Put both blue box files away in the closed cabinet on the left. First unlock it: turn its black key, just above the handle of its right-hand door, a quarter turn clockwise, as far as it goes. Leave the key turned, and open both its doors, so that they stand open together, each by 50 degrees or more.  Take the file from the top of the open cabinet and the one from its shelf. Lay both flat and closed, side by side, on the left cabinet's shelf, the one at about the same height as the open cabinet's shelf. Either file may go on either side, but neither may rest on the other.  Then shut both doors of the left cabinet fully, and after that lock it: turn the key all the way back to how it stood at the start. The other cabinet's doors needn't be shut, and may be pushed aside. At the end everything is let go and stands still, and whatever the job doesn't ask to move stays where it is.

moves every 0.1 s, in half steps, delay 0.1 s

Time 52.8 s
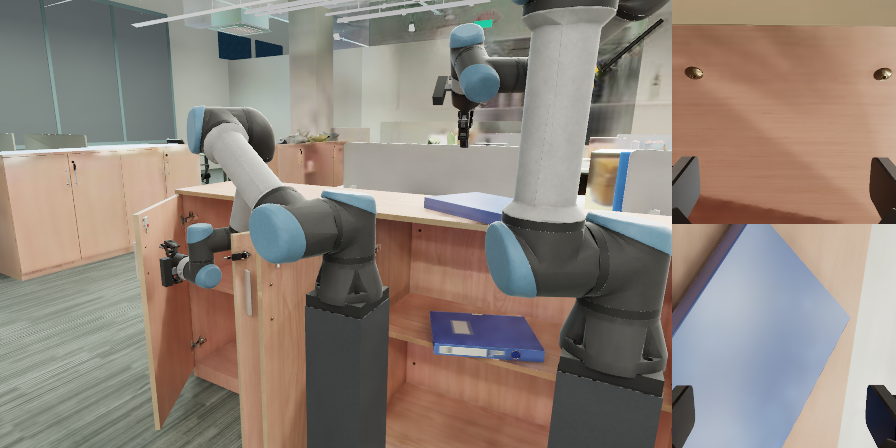C513 R595516565522577560529436571085 L348615617425500566500400500085

R570632560507500496500
R566622544507502496500
R560608529505500496500
R551590519503500497500
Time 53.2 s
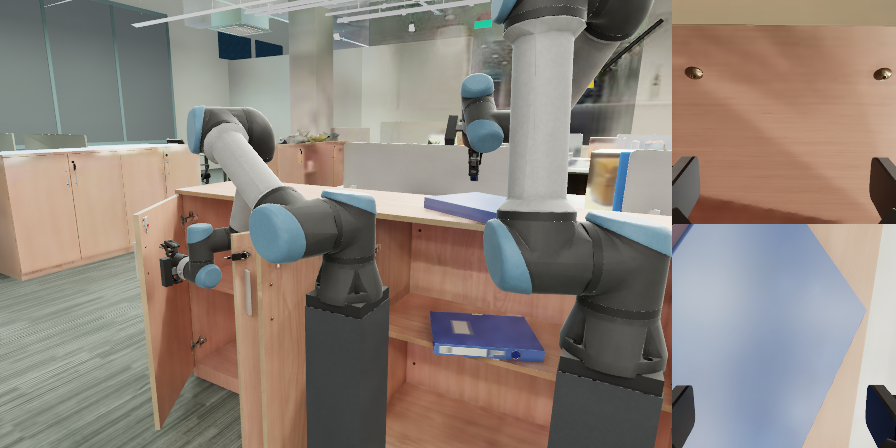C513 R606538574524573564527432568085 L348615617425500566500400500085

R541570512503500497500
R526544505
R513520501
R506506500
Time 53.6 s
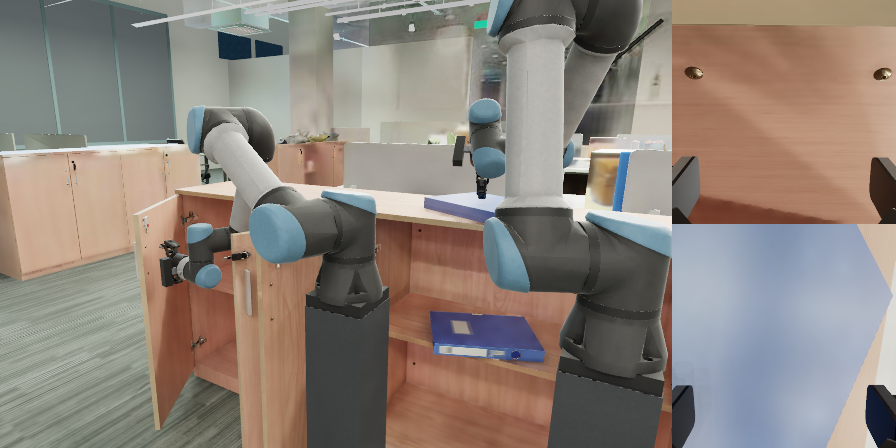C513 R611547576525572565526430567085 L348615617425500566500400500085

R504504499
R504504499
R502504499
hold
hold
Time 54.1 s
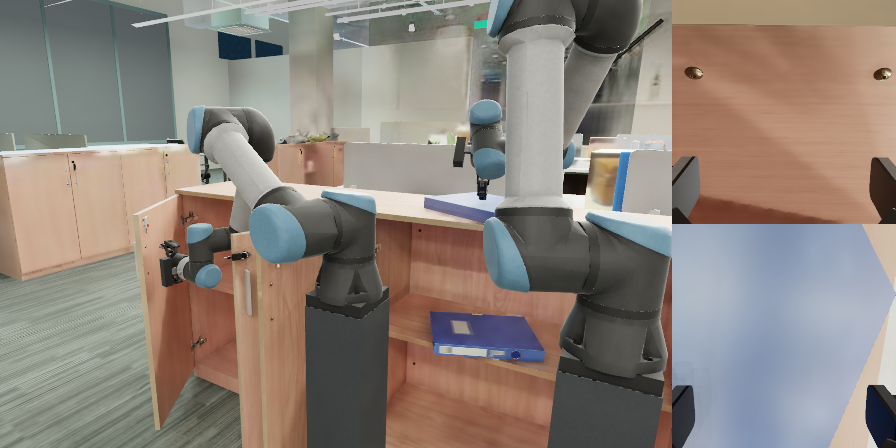C513 R612548576525572565526431567085 L348615617425500566500400500085

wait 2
R503504503
R504508505
R504510507
R504508507
R504506507
R504502505
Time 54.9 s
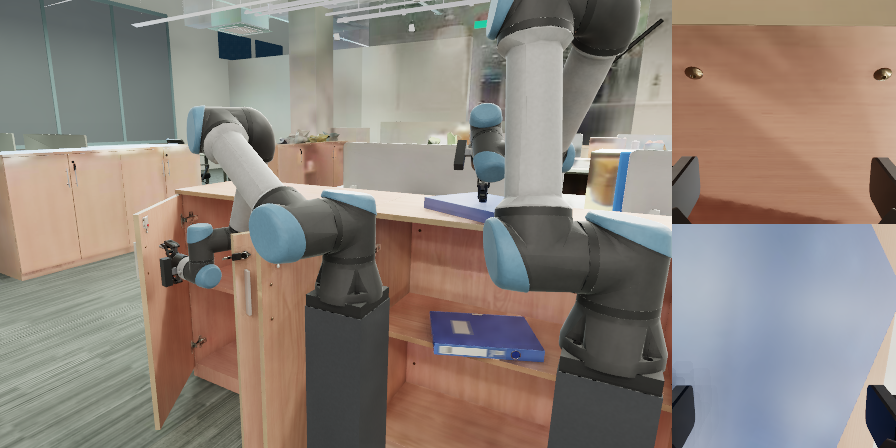C513 R612550576525572564526431567085 L348615617425500566500400500085

R502502506
R502502506
R502504506
R501502504
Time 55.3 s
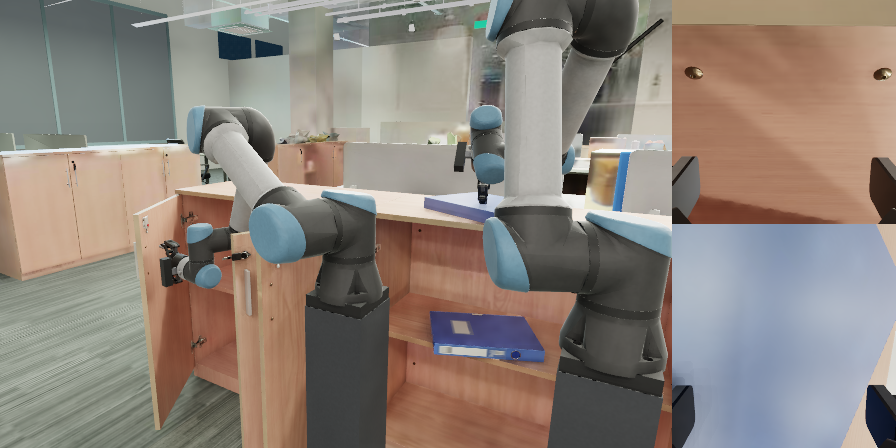C513 R613551577525572564526431567085 L348615617425500566500400500085

R501502504
R501502504
R501504502
R501504502
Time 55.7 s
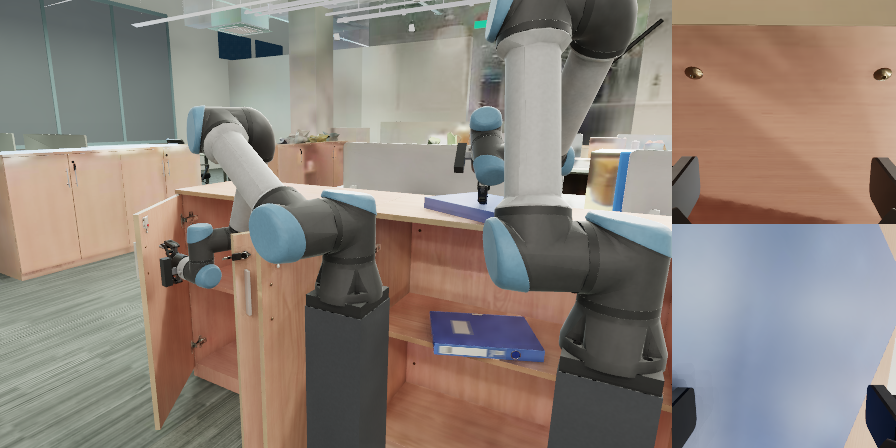C513 R613552577525572565526431567085 L348615617425500566500400500085

R501504502
R501506502
R500506500
R500506500
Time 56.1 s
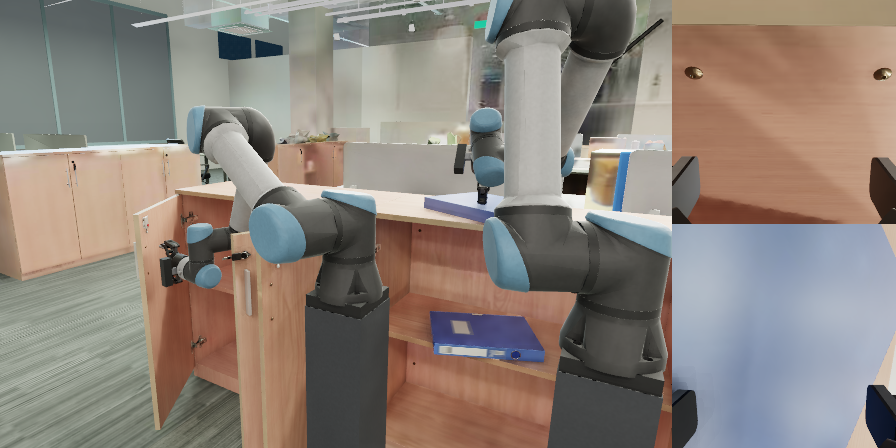C513 R613553577525572565526430567085 L348615617425500566500400500085

R500506500
R500508500
R500508500
R499506498
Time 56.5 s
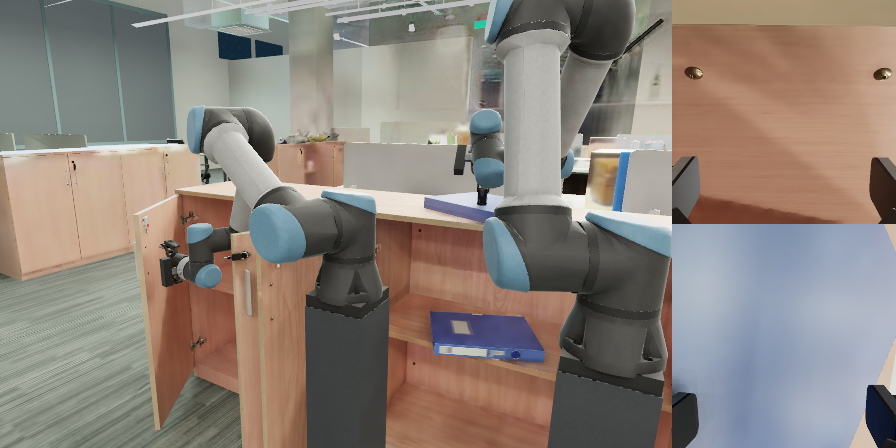C513 R613553578525572565526430567085 L348615617425500566500400500085

hold
hold
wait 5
R495500489
R488500480
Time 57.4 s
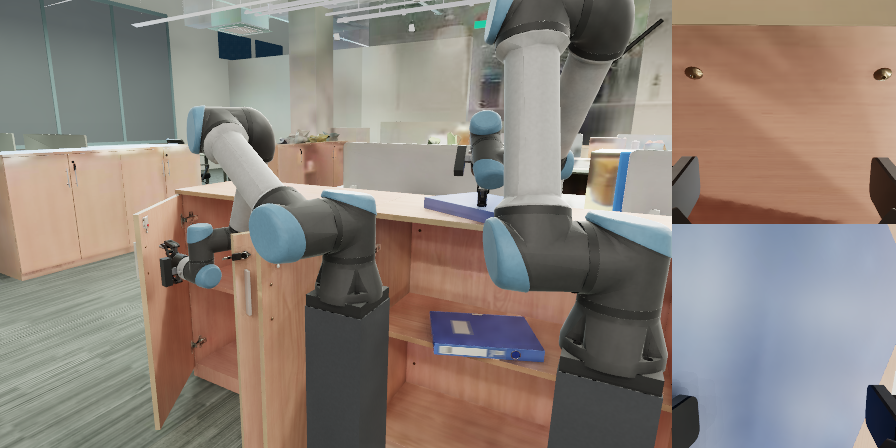C513 R613554577525572565526431567085 L348615617425500566500400500085

R482500474
R481498474
R481496474
R482496472
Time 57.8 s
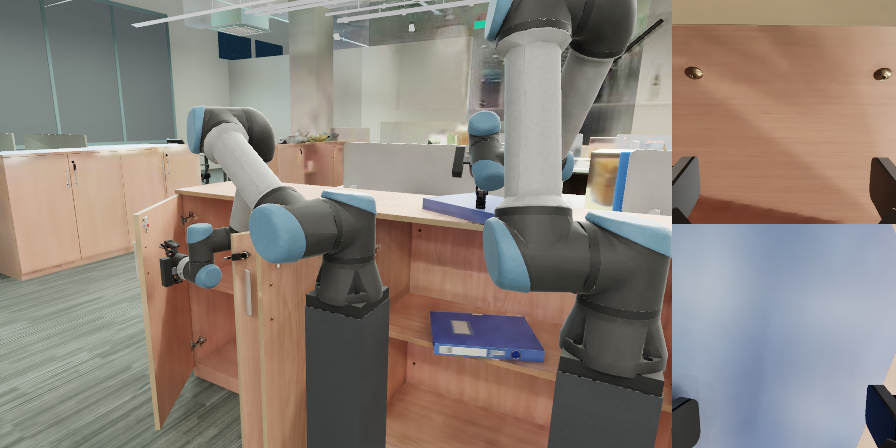C513 R610554572525572565526431567085 L348615617425500566500400500085

R480496472
R480496472
R480496472
R480496472
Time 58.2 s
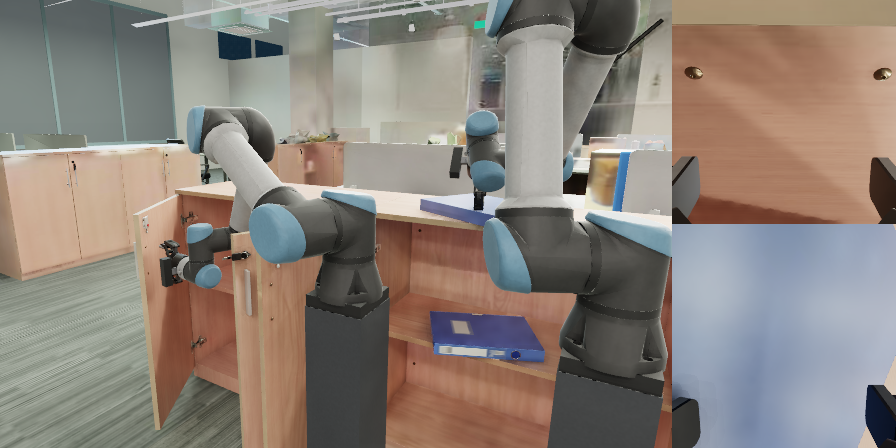C513 R607554567525572564526431567085 L348615617425500566500400500085

R487496483
R486496485
R487496483
R486496481
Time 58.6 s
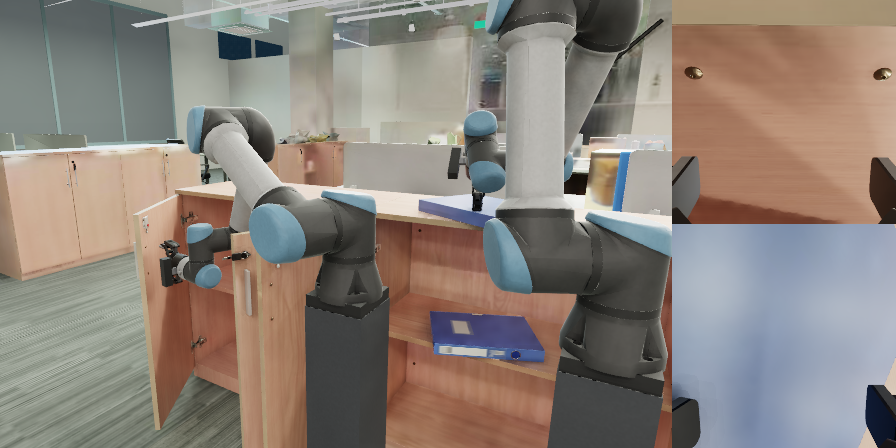C513 R605554564525572564526431567085 L348615617425500566500400500085

R491496488
R492496494
R493484496
R495474495
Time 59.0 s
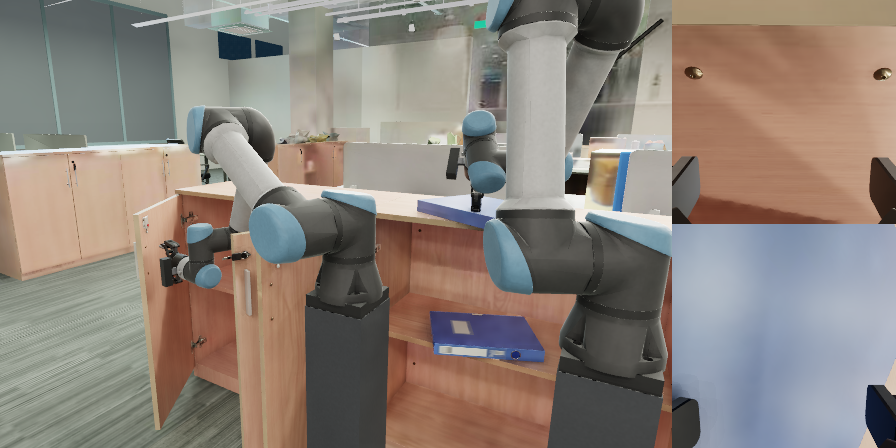C513 R604554562525572564526431567085 L348615617425500566500400500085

R494464493
R492464492
R489464489
R489464489
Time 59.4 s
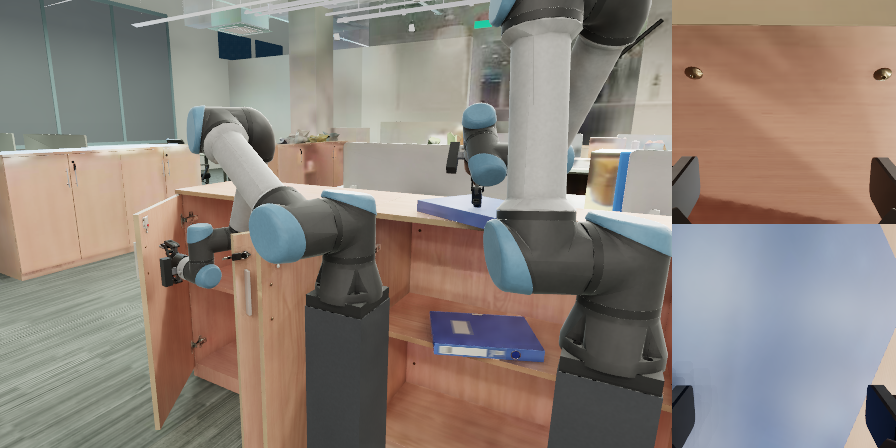C513 R603549560525573564526431568085 L348615617425500566500400500085

R492472492
R493480496
R496488499
R496490499
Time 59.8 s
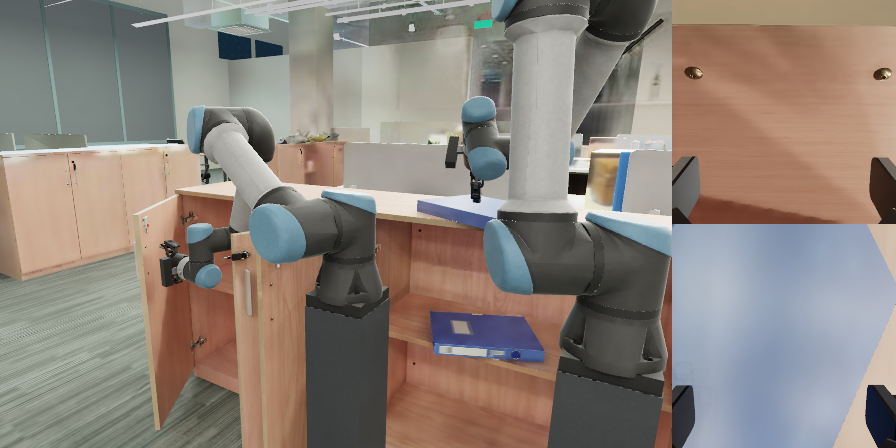C513 R602547559525572564526431567085 L348615617425500566500400500085

R498492501
R498492501
R498492501
R498494501
R499496502
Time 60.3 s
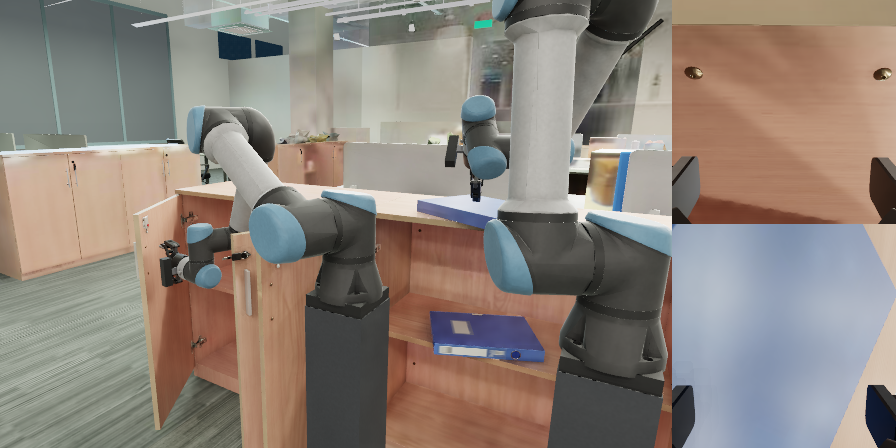C513 R602546559525572565526431567085 L348615617425500566500400500085

hold
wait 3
R497498497502500499500
R488494487510498497500
R478488471520494497500
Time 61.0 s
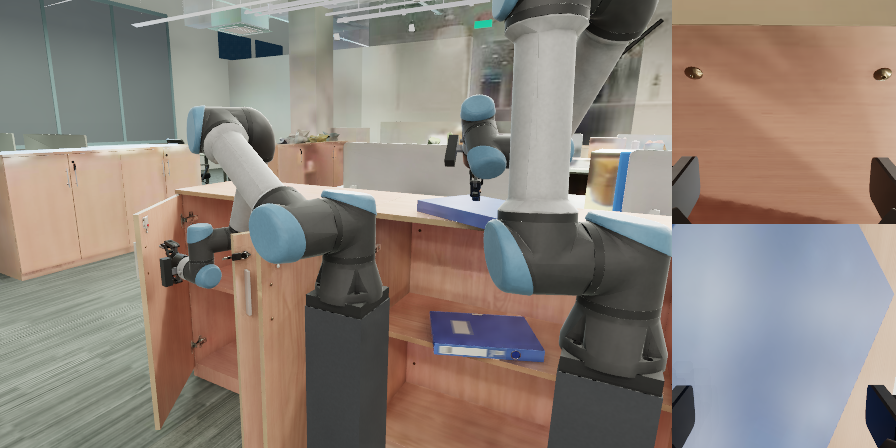C513 R601545559525571566526429566085 L348615617425500566500400500085

R467482455528490495500
R463476440532490495500
R463472431534490495500
R468470428532490495500
